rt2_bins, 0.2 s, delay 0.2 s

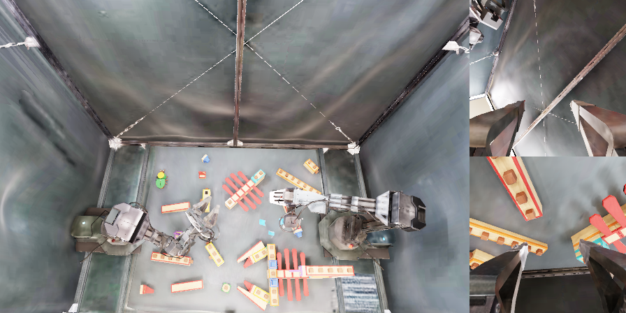R 132 -201 123, 29 4 -96, -1 100 5, 55. L 77 82 195, 74 -61 31, 67 57 -48, 54. Camera -220 17 1235, 43 -1 -90, 2 -100 2

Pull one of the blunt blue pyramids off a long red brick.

0 123 119 122 127 124 145 50 128 128 128 128 128 128 49
